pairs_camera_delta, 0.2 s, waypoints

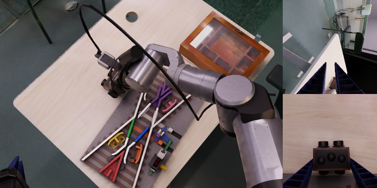R -86 -46 1052, -42 6 90, 53 -80 30, 80. L -365 200 894, -27 -54 80, -19 -78 -59, 21. Camera 1024, 0 -34 -94

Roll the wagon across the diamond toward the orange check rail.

R: position x=+0 y=-1 z=-28 rotation rx=+0.7 ry=-0.1 rz=-0.8 grip=-41 | L: grip=+1
